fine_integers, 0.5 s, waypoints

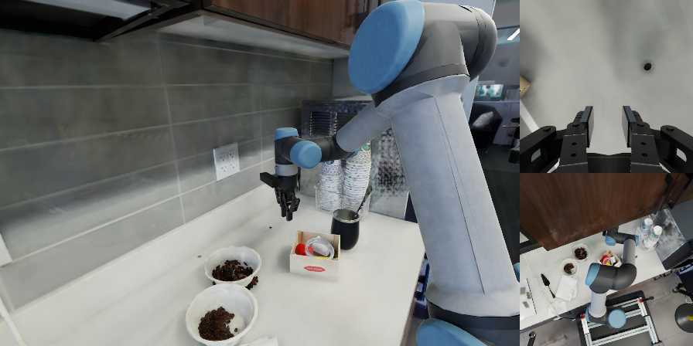R 608 -151 72, 0 0 -100, 94 -34 0, 28. Camera 106 484 498, 67 -67 -32, -72 -69 -4
60803,-15142,7169,25747,17975,-102,2779

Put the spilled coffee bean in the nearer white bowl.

62358,-14679,5404,25702,18065,43,2844
